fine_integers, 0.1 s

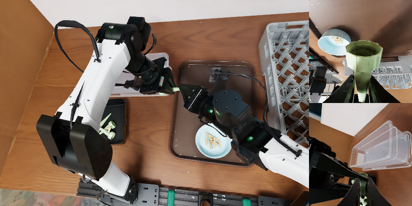R 302 70 222, 67 69 -27, 16 -48 -86, 7. L 307 107 207, -8 -51 -86, 99 -14 -1, 15. Camera 40 24 754, 37 22 -91, 10 -98 -19
30191,6985,22174,-19094,2908,-8483,748,30719,10741,20668,20633,17934,-5845,1488

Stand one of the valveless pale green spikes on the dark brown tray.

30191,6985,22174,-19094,2908,-8483,100,30721,10752,20650,20632,17940,-5850,1416
